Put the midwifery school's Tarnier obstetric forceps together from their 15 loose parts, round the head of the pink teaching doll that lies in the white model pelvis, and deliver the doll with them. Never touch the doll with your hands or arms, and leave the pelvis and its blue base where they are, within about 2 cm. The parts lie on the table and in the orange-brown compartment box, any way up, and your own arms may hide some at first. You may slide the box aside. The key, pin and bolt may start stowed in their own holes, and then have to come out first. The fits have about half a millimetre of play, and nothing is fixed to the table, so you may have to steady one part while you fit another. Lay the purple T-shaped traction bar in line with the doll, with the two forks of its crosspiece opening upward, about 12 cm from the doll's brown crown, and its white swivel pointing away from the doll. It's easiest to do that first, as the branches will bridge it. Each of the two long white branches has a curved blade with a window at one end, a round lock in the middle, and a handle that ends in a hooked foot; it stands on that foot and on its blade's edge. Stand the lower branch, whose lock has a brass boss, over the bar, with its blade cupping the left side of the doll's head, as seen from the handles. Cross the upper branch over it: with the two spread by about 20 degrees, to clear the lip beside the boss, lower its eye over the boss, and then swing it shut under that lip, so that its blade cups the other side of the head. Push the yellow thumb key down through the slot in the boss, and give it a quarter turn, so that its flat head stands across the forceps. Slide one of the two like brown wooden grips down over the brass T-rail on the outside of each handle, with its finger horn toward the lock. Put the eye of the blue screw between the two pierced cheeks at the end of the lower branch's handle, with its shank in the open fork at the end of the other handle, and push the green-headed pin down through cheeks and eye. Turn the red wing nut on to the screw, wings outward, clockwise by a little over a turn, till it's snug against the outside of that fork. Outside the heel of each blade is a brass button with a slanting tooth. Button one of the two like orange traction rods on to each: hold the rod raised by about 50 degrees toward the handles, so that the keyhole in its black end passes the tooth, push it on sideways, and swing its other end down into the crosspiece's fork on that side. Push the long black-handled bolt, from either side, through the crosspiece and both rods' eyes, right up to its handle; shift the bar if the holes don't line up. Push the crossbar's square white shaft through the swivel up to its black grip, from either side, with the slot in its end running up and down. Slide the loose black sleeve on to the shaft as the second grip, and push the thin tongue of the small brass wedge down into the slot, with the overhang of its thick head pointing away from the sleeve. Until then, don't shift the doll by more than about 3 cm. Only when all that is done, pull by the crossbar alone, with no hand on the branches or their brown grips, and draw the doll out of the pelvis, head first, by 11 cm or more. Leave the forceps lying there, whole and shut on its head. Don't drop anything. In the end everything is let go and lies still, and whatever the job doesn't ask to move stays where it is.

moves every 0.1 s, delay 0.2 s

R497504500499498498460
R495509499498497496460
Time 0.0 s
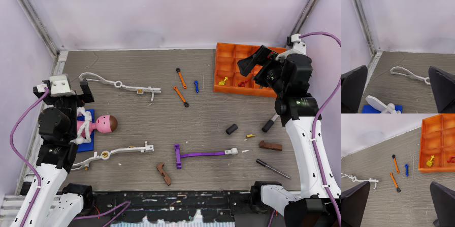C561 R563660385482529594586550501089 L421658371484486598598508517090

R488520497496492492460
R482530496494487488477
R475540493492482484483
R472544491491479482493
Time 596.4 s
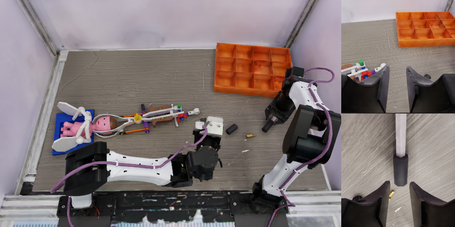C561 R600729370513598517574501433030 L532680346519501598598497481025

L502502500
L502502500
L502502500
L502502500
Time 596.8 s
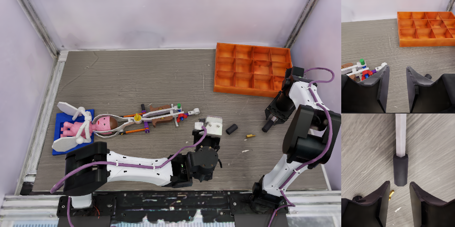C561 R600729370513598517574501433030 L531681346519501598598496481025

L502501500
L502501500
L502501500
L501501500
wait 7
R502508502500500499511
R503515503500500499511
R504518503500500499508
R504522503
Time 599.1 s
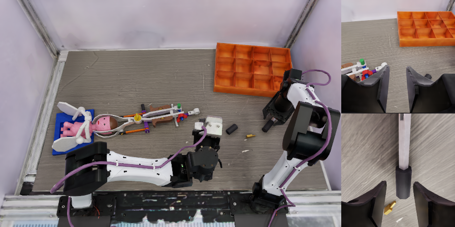C561 R601734373514597519574502433041 L531681346519501598598496481025

R502518495
R502515495
R502515494
R502514494
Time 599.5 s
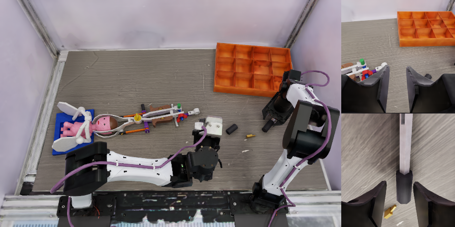C561 R601736373514597519574502433041 L531681346519501598598496481025

R502514494
R501513494
R501508496
R501503499
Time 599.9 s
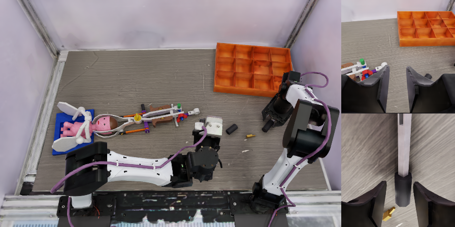C561 R601738372514597518574501433041 L531681346519501598598497481025

hold
hold
hold
R500499500500500500460
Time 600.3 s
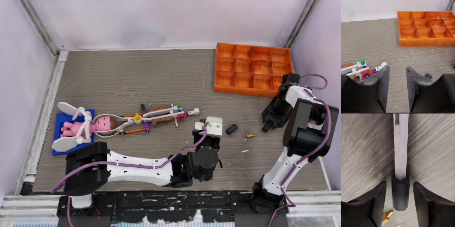C561 R601740371514598517574501433041 L531681346519501598598497481025

R500499500500500500460
R500499500500500500473
R500499500500500500477
R500499500500500500477
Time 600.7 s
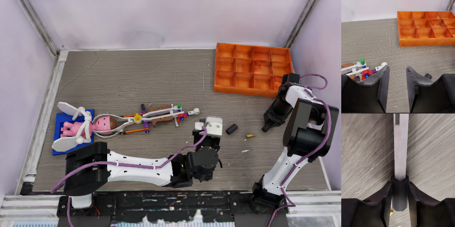C561 R601740371514598517574501433024 L531681346519501598598497481025

R500499500500500500477
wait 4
R500497500 L502499504500501501522
R500494500 L503498507500501501522
R495486503502499501490 L502498507500501501516
R490478506504498502490 L501498505
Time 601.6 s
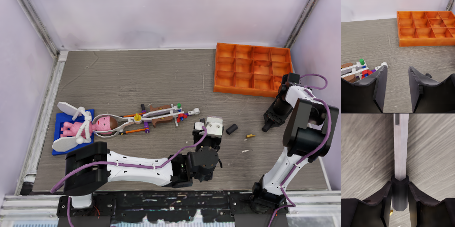C561 R601740371514598516574500433024 L532681346520501598598497480046

R479470512508495503490 L499500506
R469462519512493505490 L498499506
R462459523515492506490 L497499506
R456459523516491508490 L497499506
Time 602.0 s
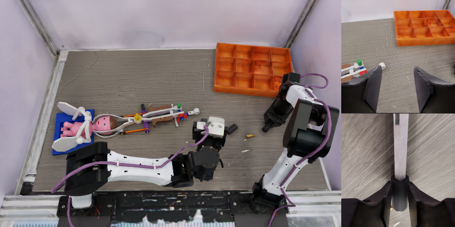C561 R600736371513597518575502434024 L533681346522501598598497478047

R454461521515491509490 L497499506
R454462518515492510490 L498499504
R452462516514491510490 L499499502
R451460514515491511490
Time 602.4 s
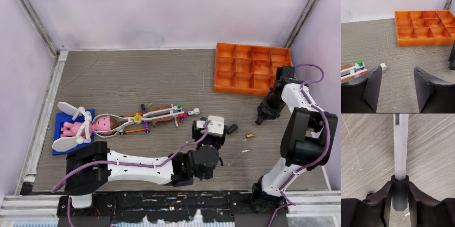C561 R590728376507595529581512442024 L533681347521501598598497479047

R452460512514491511490
R451459509514491512490
R451459507514490512490
R451459505513490512490
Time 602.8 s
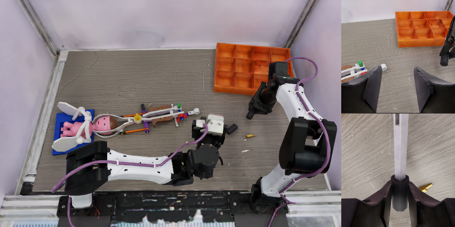C561 R577718379497591541585524452024 L532681348520501598598497480047

R450458502513489513490
R450458500513489513490
R451457498512489514490
R451457495512489514490
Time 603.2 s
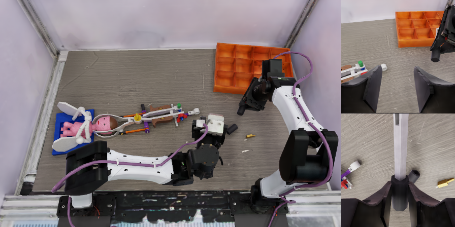C561 R565710379485586548586535464024 L532681348520501598598497480047

R451457492512488514490
R452456491512488514490
R452456488511487514490
R454457486510487514490
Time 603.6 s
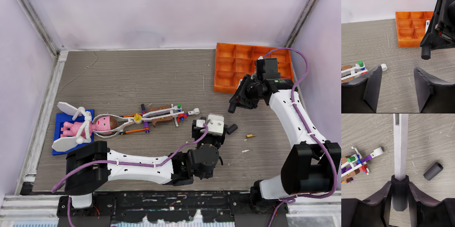C561 R554701376473580553586545476024 L532681348520501598598497480047

R456459485510487514490
R465465488508490512490
R469466489508491512490
R473469490507492511490
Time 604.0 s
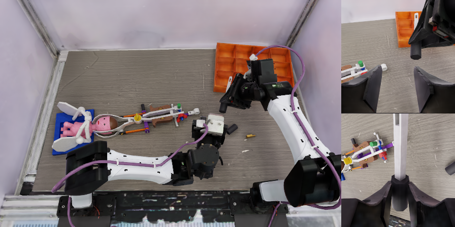C561 R544693372461574555584553488024 L532681348520501598598497480047

R473471489506492510490
R474472490507492509490
R477474491506492509490
R480475492506493508490
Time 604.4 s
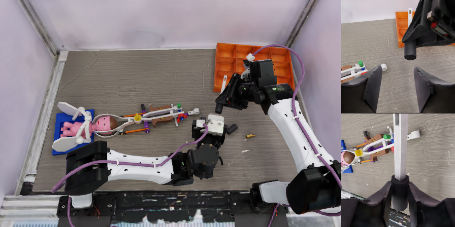C561 R540689369455570555582557493024 L532681348520501598598497480047

R481476493505494508490
R481477493505494508490
R480476493505494508490
R481476493506494508490
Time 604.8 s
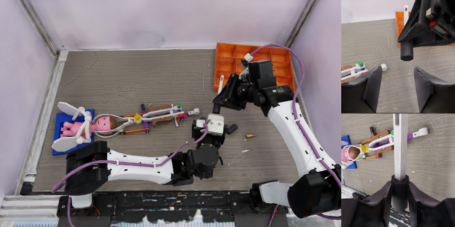C561 R538687368452569555581559496024 L532681348520501598598497480047

R483478494505494507490
R486479496505495507490
R487482497505496506490
R488482498505496506490
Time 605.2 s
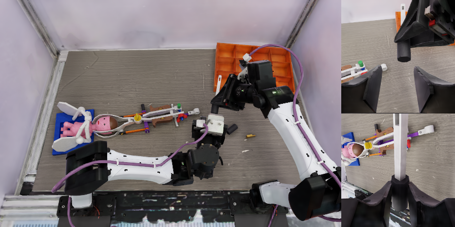C561 R536685366450567554579561498024 L532681348520501598598497480047

R488482498505496506490
R488483498504496505490
R489484499504497505490
R492487501504498504490
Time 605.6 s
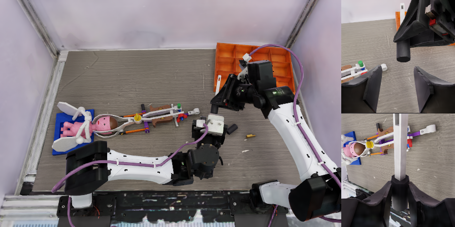C561 R535685366448566554579562499024 L532681348520501598598497480047

R496491502503499502490
R498496503
R500499502
hold
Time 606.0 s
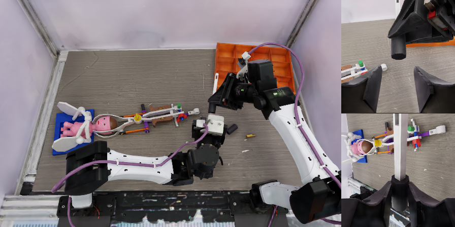C561 R533681365444562555576565503024 L532681348520501598598497480047

R501502501
R501502501
R501502501
R501502501
R501502501
R500502501
R500503501
R501503500
R501502500
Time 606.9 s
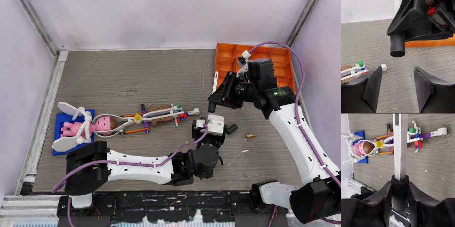C561 R532680366444562555576565504024 L532681348520501598598497480047

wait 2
L501499507
L503498513
L504498518
L505498520
L505498514
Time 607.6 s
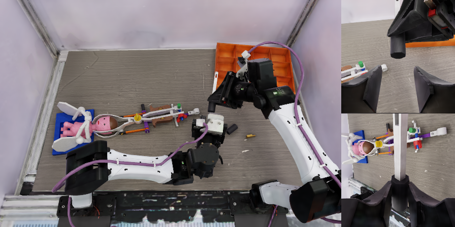C561 R532680366444562555576565504024 L532681350519501598598497481047

L505499511
L506498510
L506498511
L505498512
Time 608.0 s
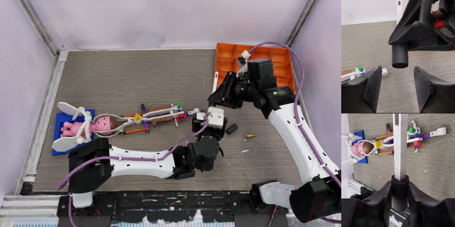C561 R532681366445562555576565503024 L533681353519501598598497481047

L505499512
L505499512
L505498510
L504498507
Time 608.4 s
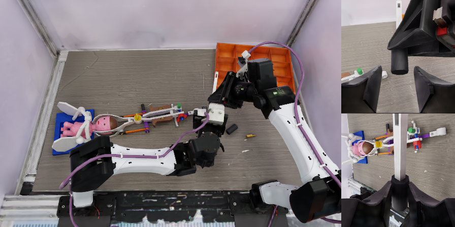C561 R533681366445562555576565503024 L534681356519501598598497481047

L503498504
L503498502
L503498502
L502498502
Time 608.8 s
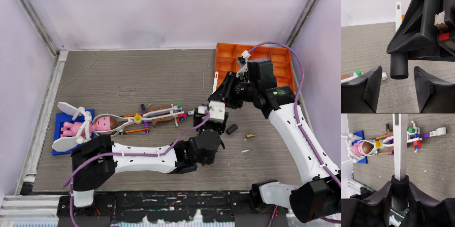C561 R533681366445562555576565503024 L534681358520502598598497480047

L501499502
hold
hold
hold
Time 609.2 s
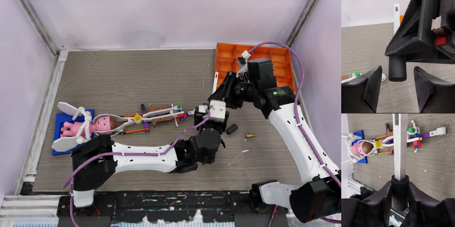C561 R533681366445563555576565503024 L535680358520501598598497480047

L500500500500499500460
L500500500500499500460
L500500500500499500465
L500500500500499500477
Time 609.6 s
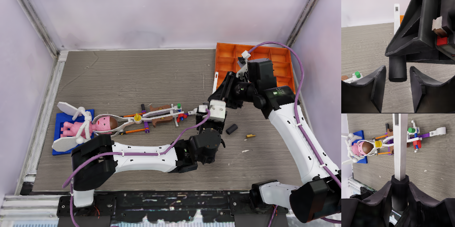C561 R533681366445563555576565503024 L535681358520502598598497480024

L500500500500499500477
L500500500500499500477
hold
hold
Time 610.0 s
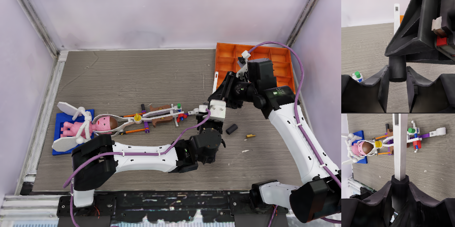C561 R533681366445562555576565503024 L535681358520501598598497480024

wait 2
R500501499500500501514
R500501499500500501509
R500501499500500501508
hold
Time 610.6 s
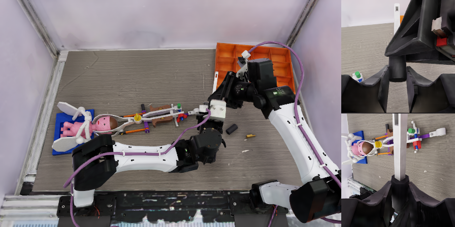C561 R533681366445562555576564504034 L535681358520502598598498481024

L499497499
L499497499
L499497499
R499498500 L499497499
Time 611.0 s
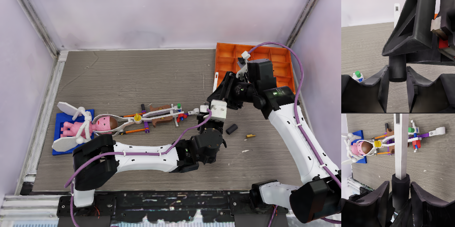C561 R533681365445563555576564503032 L535681358520502598598498481024

R499498501 L499497499
R504493497 L499497499
R509488492 L499497499
R514483487 L499497499
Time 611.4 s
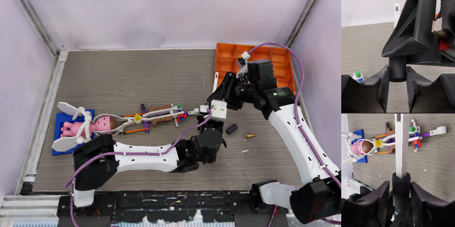C561 R532681365444562555576565504032 L535681358520502598598498481024

R518480484 L499498499
R513484487 L499498499
R507489492 L499498499
R503496495 L499498500
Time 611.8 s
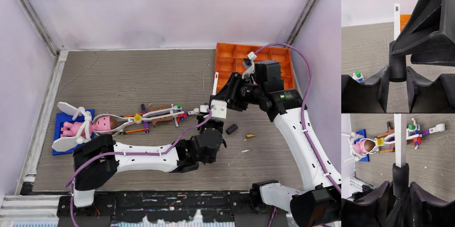C561 R536677362444561556575566503032 L535681358520502598598498481024

R502497498 L499498500
R502497499 L499498500
R502496500
R502497501
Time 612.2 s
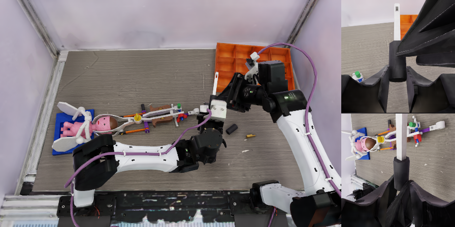C561 R537676361444561555575566503032 L535681358520502598598498481024

R502499501
R501502501
R500502500
hold
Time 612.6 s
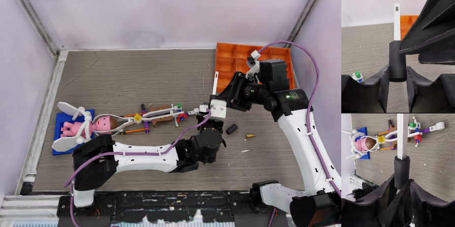C561 R537675361444562555576565504032 L535680358520501598598497481024

hold
hold
hold
R501498500500500499514 L500509498499500501490
R503497500499500499514 L500516496498501501490
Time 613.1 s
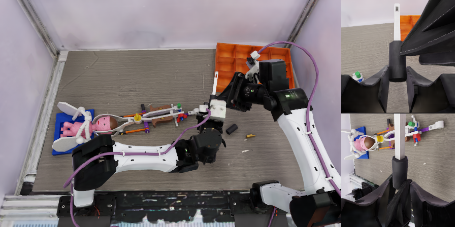C561 R537675361444562555576565504032 L535680358520502598598497481024

R502503506498500496511 L499530494496501502490
R501511512496499493500 L498540492494500501490
R499517516494499491500 L499545490492500501490
R498524520493499488500 L498551487491500502490
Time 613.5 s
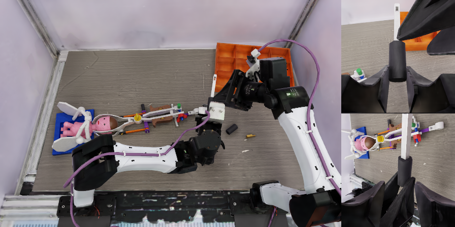C561 R537674361444563554576564504046 L533685358519503598598499481024

R496527521494498486500 L496556486491500503490
R494529522494497485500 L494562486491499505490
R497524516496498487500 L495552489492499505490
R497524515496497487500 L493553489492498505490
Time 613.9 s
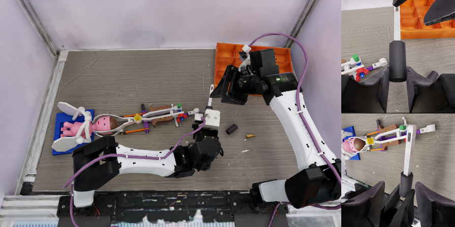C561 R535682369450573547583556501046 L532696354520511597598496480024

R497526514496497486500 L489555489492498505490
R494529517495496485500 L485561487492497506490
R495526513496497487500 L488553489493497507490
R496529511495496486500 L487553489494497507490
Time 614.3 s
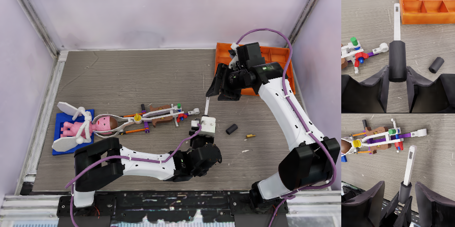C561 R534688374456579543587549501046 L530705352520516597598496481024

R496529511496496485500 L484552488494497506490
R494531514496495484500 L480556487494496506490
R493540513494494482500 L482554490495496507490
R493544511493493481500 L487548493497497506490
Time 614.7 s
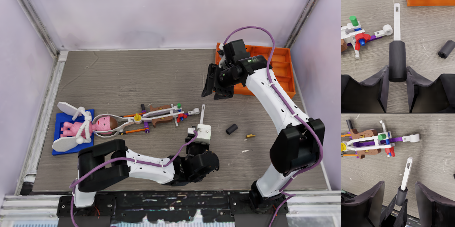C561 R531697380464586536593537504046 L525718348518523596598498482024

R495539509494494483500 L490539496498497505490
R496539507495493482500 L493529498499497503490
R497537505495493482500 L496519499500497502490
R497534505496493483500 L498513499
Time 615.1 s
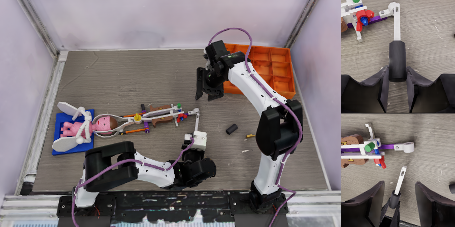C561 R527711384474593527597525508046 L523728347516527595599501483024

R499525501497495486500 L497512499
R502521498497495488500 L497512499
R503517498498496489500 L497512499
R501516499498496489500 L497511499
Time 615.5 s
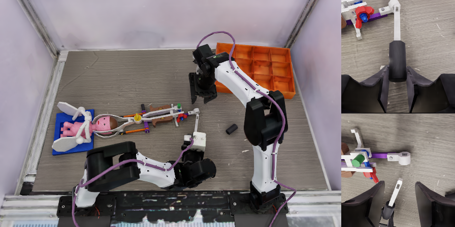C561 R525720386483596522598514514046 L523729346516527595599500483024

R501518497498496490500 L498505500
R501517495497497490500 L499499501
R502514495498497491500 L499496502
R502512497498498492500 L500497501
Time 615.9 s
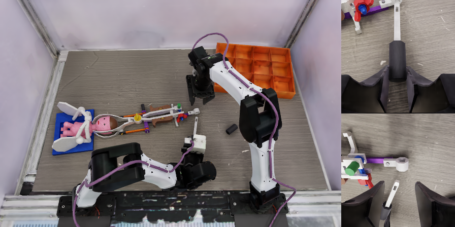C561 R524723388487597521598510517046 L522732346514528595599502484024

R502512496498497492500 L501497501
R501512496498497492500 L501498501
R502509495498498493500 L502498501
R502506494498498493500 L501499500
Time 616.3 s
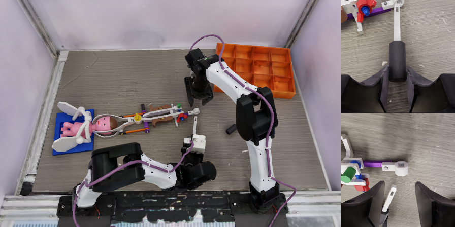C561 R524727388490598520598506519046 L522732346513527595599502486024

R503504494499499494500
R504502494499499495500
R504503494499499495500
R504503494499499495500
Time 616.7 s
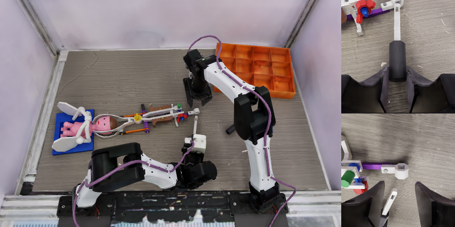C561 R523728388491598519598505520046 L522732346513527595599502486024

R503503494499500496500
R502503495499500497500
R502503496
R503503497
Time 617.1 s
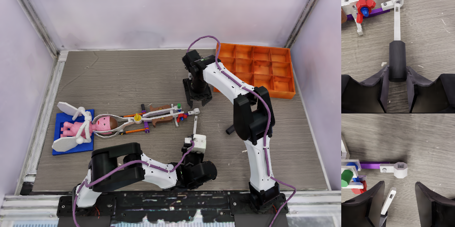C561 R523728387494598519598502521046 L522732346513527595599503486024

R502503498
R501502498
R501501498
hold
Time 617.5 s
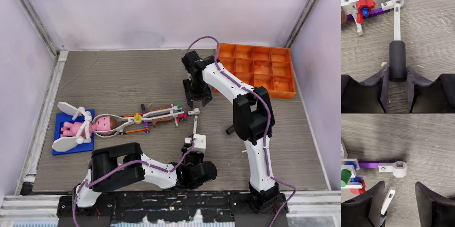C561 R524728387495598519598501521046 L522732346513527595599503486024

hold
hold
hold
hold
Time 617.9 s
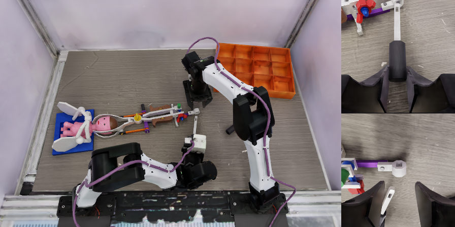C561 R524729386496598518598500521046 L522732346513527595599503486024

R499505502
R499510502
R498512502
R498513504
R497512506
R497512507
R497513506
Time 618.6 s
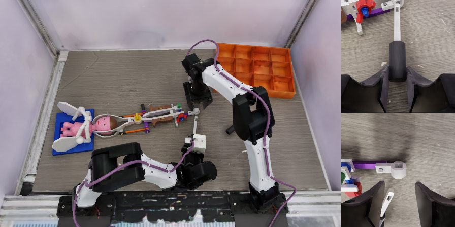C561 R525731386496598518598500521046 L522732346513527595599503486024

R497513506
R498513506
R498510505
R498507505
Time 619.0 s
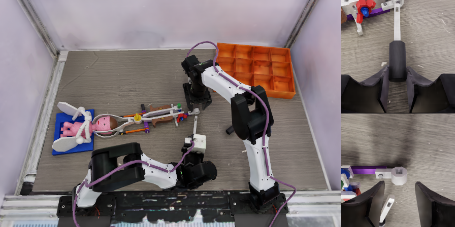C561 R524734386496598518598500521046 L522732346513527595599503486024

R498505505
R498504505
R499504504
R499504504
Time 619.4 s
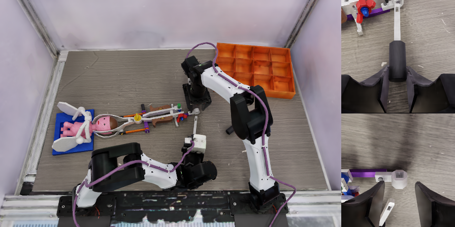C561 R524735387496598518598500521046 L522732346513527595599503486024

R499503503
R499503502
hold
hold
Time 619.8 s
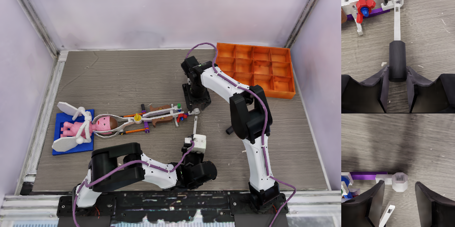C561 R524736387496598518598500521046 L522732346513527595599503486024

R500501501500500500495
R500501501500500500495
R499501500500500500494
R500501500499499500494
R500500500500500500494
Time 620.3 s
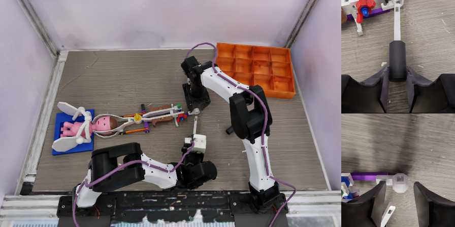C561 R524736388495598519598501521041 L522732346513527595599503486024

R500498500500500500494
R500498499500499499494
R501498500500500499494
R501498500500500499494
